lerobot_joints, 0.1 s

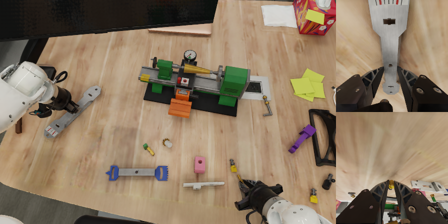R joints 28 19 -82 -129 -128 -18 11, 266 -236 30, 55 28 -79, -47 88 -1, 12. L joints 42 -28 -26 -70 141 -49 37, 468 392 26, 23 -14 -96, 50 87 0, 31. Camera 81 -15 802, 47 6 -88, 13 -99 0
{"right_j1.pos": 28.1, "right_j2.pos": 19.3, "right_j3.pos": -81.9, "right_j4.pos": -128.9, "right_j5.pos": -128.4, "right_j6.pos": -18.2, "right_j7.pos": 11.0, "right_grip.pos": 15, "left_j1.pos": 41.9, "left_j2.pos": -28.1, "left_j3.pos": -25.7, "left_j4.pos": -69.7, "left_j5.pos": 141.3, "left_j6.pos": -48.6, "left_j7.pos": 36.9, "left_grip.pos": 39}

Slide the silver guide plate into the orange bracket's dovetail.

{"right_j1.pos": 23.7, "right_j2.pos": 19.4, "right_j3.pos": -74.7, "right_j4.pos": -133.5, "right_j5.pos": -127.4, "right_j6.pos": -22.4, "right_j7.pos": 10.4, "right_grip.pos": 0, "left_j1.pos": 40.3, "left_j2.pos": -25.8, "left_j3.pos": -26.4, "left_j4.pos": -73.2, "left_j5.pos": 141.0, "left_j6.pos": -51.3, "left_j7.pos": 38.0, "left_grip.pos": 0}
